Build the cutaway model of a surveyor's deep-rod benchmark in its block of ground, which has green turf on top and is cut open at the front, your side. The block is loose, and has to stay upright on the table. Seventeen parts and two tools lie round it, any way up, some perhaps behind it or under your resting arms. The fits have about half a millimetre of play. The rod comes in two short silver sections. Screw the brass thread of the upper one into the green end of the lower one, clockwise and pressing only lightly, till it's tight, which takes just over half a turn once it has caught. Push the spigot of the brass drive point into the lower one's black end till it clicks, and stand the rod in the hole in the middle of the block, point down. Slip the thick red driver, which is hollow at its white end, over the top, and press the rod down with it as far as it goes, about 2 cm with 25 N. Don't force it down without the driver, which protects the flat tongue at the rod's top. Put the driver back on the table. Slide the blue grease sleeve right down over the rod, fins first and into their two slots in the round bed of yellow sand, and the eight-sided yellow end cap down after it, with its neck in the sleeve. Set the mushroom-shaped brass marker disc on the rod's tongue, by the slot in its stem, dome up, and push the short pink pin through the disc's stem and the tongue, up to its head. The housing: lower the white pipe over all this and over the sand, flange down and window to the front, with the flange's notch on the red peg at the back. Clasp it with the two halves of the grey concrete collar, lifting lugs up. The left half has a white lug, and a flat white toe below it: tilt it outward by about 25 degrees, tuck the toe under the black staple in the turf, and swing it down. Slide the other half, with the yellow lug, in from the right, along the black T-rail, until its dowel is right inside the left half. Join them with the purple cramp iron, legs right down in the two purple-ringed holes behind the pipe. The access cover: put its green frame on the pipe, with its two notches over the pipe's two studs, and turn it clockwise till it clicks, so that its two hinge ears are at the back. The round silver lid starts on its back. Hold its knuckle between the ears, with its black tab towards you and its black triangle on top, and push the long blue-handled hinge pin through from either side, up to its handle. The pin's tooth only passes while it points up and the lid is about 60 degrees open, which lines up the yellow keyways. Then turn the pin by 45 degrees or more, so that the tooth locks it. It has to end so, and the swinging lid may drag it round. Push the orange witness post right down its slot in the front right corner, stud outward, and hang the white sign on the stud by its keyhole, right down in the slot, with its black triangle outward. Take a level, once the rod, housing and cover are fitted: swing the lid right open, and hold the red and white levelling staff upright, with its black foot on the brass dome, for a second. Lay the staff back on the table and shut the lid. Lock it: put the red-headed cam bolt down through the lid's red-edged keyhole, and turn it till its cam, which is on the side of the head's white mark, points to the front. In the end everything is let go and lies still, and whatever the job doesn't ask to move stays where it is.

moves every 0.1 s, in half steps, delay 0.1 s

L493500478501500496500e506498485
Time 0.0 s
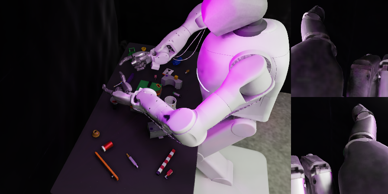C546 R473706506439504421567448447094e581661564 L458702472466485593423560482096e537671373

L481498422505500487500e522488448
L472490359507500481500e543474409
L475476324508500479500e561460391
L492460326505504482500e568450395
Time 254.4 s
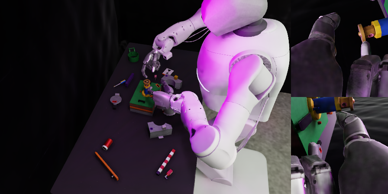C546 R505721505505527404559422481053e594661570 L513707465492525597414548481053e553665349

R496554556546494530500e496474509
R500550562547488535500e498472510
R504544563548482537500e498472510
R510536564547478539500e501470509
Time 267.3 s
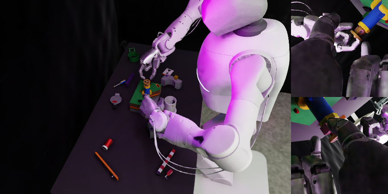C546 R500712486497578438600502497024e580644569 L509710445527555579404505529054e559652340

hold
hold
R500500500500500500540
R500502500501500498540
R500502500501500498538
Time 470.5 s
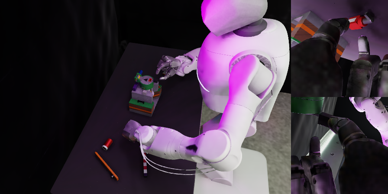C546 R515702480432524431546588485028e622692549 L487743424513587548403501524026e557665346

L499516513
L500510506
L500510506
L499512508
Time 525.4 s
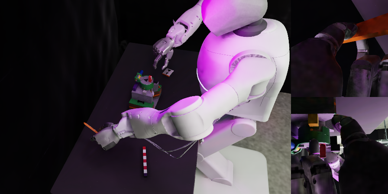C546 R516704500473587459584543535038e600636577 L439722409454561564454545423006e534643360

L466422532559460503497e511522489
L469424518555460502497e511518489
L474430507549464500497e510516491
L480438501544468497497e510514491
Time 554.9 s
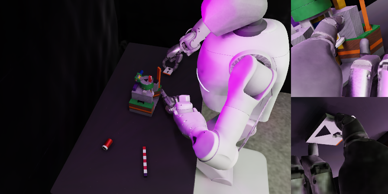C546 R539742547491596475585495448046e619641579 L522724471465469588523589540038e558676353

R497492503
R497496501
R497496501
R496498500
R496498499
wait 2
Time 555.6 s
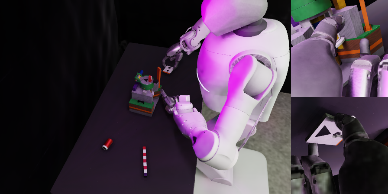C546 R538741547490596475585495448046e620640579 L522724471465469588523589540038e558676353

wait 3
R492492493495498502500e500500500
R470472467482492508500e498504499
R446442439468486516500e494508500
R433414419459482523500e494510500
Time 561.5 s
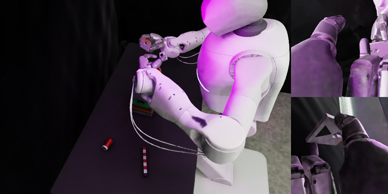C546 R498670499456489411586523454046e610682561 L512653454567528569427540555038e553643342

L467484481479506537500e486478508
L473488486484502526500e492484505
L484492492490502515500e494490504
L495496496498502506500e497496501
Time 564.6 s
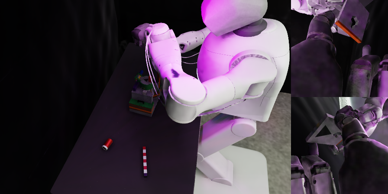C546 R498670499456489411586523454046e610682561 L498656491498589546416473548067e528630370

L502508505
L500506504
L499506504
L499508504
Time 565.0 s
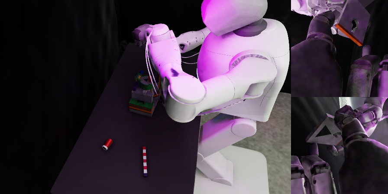C546 R498670499456489411586523454046e610682561 L498657491498588547416473548067e528630370

L500508504
L500506504e499488502
L501506503e501486503
L501506503
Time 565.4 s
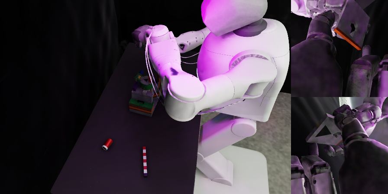C546 R498670499456489411586523454046e610682561 L498659492498589546416473548067e527629371

L501506503
L500504504502500501487
L500506504502500501487
L501504503500500500460
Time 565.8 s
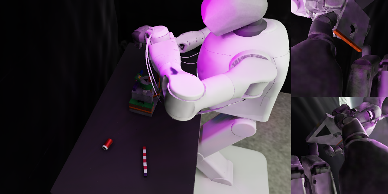C546 R498670499456489411586523454046e610682561 L498660493497588547416472547055e527629371

L502502501500500500460e499490502
L500500500500500500460
L500500500500500500460
L500500500500500500460
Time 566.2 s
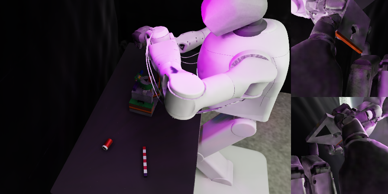C546 R498670499456489411586523454046e610682561 L498660493497588547416472547050e527628372

hold
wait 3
R502500501500500500514
R502500501500500500511
hold
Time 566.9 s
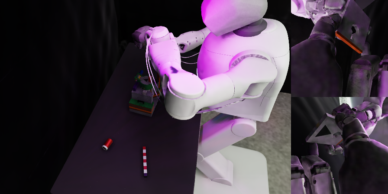C546 R499670499456489411586523454052e610682561 L498660493497588547417472547050e527628372

hold
hold
hold
R499500502500500500515
R499500502500500500515
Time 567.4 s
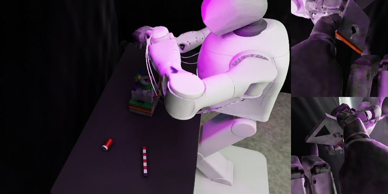C546 R499670499456489411586523454056e610682561 L498660493497588547417472547050e527628372

R500500500500500500509
hold
hold
hold
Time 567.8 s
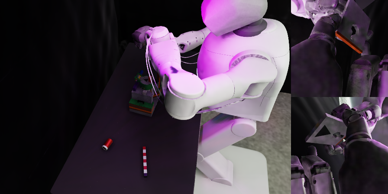C546 R499670499456489411586523454067e610681561 L498660493497588547417472547050e527628372

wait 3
R503502508
R506502513
R508502514
R508502514e515508493
R506502513e514512490
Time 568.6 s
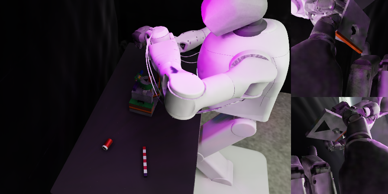C546 R500670502456489411586524454067e612681561 L498660493497588547417472547050e527628372

R505502510
R505502508
R505502508
R504500506
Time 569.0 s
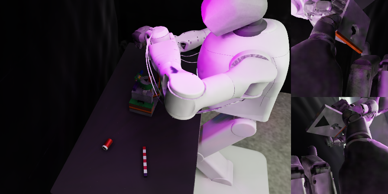C546 R501671504456489411586523454067e614682561 L498660493497588547417472547050e527628372

R504500506e508510490
R504500506e511512489
R502502505
R502502505
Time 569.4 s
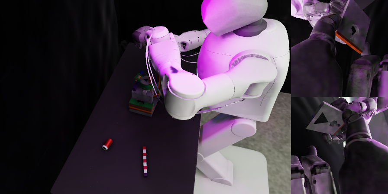C546 R502671505456489411586523454067e616683560 L498660493497588547417472547050e527628372

R504502506
R503500508
R503500508e508510490
R504502506e509514486
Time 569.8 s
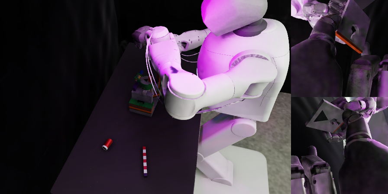C546 R502671506456489411586524454067e617683560 L498660493497588547417472547050e527628372

R502502505
R502502505
R503502503
hold
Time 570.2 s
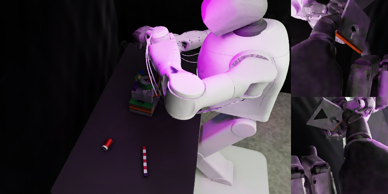C546 R503671508456489411586523454067e618684559 L498660493497588547417472547050e527628372

Re501508492
Re501508492
hold
R501500498503496499500e499496504
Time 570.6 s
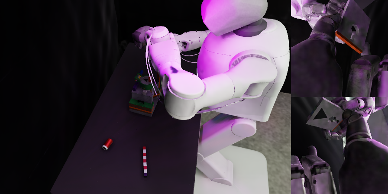C546 R503671508456489411586523454067e619684558 L498660493497588547417472547050e527628372

R505504493510488491500e499482519
R514512490519480479500e501460537
R525520490528472470500e502438550
R538532495536468462500e504420557
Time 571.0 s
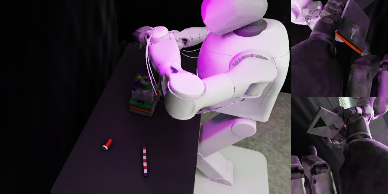C546 R505673506466502406593518467067e619678564 L498660493497588547417472547050e527628372

R551540507542468456500e508408557
R563546520548472452500e513400550
R571546533548476452500e517400539
R573540543545480455500e519406529
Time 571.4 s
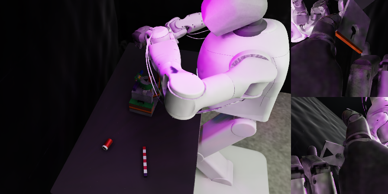C546 R517682508494539408599491490067e621659574 L498660493497588547417472547050e527628372

R569532548540484462500e519418518
R556524543532490472500e517436511
R535512526519494484500e511462504
R514504509507498494500e504486501
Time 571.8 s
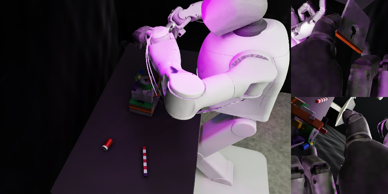C546 R530688517515560422595469494067e624643578 L498660493497588547417472547050e527628372

hold
hold
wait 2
L513516505494510500490e496506505
L547556511481532499490e488524519
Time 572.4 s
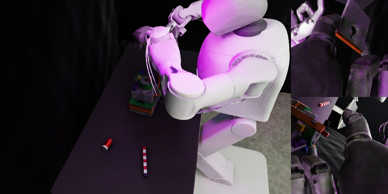C546 R531688518516561422594467494067e624642578 L498661493498589546417473549050e527629372

L587598514468552494490e483546534
L606618504462560488490e482558540
L597604492465554485490e488556538
L564566490476534489490e493540525
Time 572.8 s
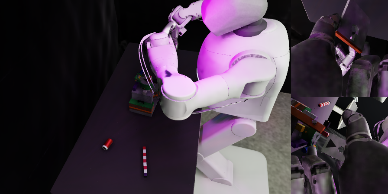C546 R531688518516561423594467494067e624642578 L516681494516596522440492580050e524637378

L526524495491514496490e498516510
L504504500
L500500500
hold
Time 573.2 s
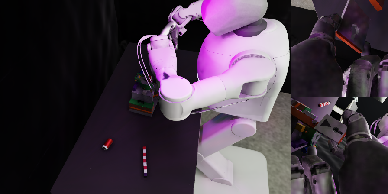C546 R531688518516561423594467494067e624642578 L521687493521597513449499586050e523642381

hold
L500530500e502514501
L499588502e502538505
L504602500e504542506
L505552498e504522501
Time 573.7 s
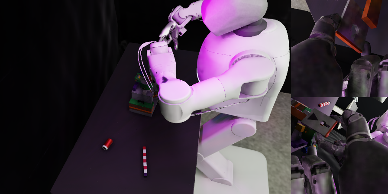C546 R531688518516561423594467494067e624642578 L521698494521597513449499586050e524645382

L502508501
hold
hold
hold
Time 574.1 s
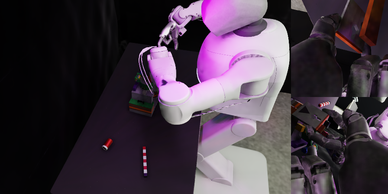C546 R531688518516561423594467494067e624642578 L521701493521597513449499586050e524648382

L495500496
L488500493
L484500492
L486500492
L491500495
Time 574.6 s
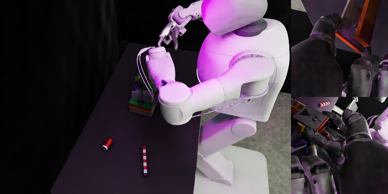C546 R531688518516561423594467494067e624642578 L519701492521597513449500586050e524647381

L493500495
L491500495
L493500497
L493500497
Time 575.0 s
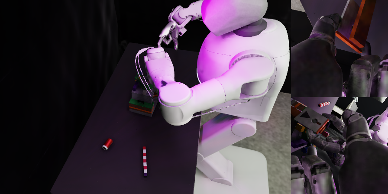C546 R531688518516561423594467494067e624642578 L518701491521597513449500586050e524647380

L491500495
L493502495
L496504499
L498506499
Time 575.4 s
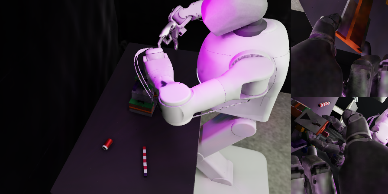C546 R531688518516561423594467494067e624642578 L516701491521597513449499586050e524647380

L500506500
L500508500
L500508500
L500506500
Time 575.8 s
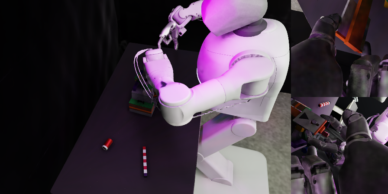C546 R531688518516561423594467494067e624642578 L516703490521597513449499586050e524647380

L500506500
L502508501
L502508501
L500508500
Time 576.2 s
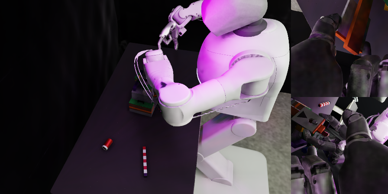C546 R531688518516561423594467494067e624642578 L516704490521597513449499586050e524648380

L500508500
L500506500
hold
hold
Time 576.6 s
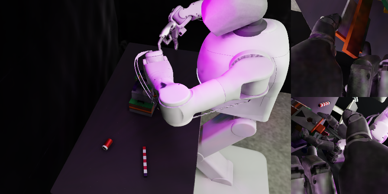C546 R531688518516561423594467494067e624642578 L516705491521597513449499586050e525648380

hold
hold
L500502500500498500514
L500502500500498500507
L500502500500500500522
